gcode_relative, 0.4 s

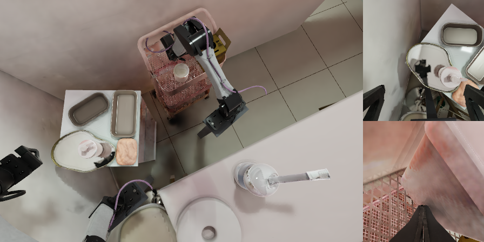R 455 -466 -17, 26 -76 -60, -63 -60 48, 0. L 272 349 422, 45 -3 -89, -3 -100 1, 90. Camera 2 -3 969, 12 -14 -98, -65 -76 3

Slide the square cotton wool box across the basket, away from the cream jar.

T1 G91 G1 X-0.6 Y-4.4 Z0.0 A-0.3 B-0.5 C-0.8 S0.0
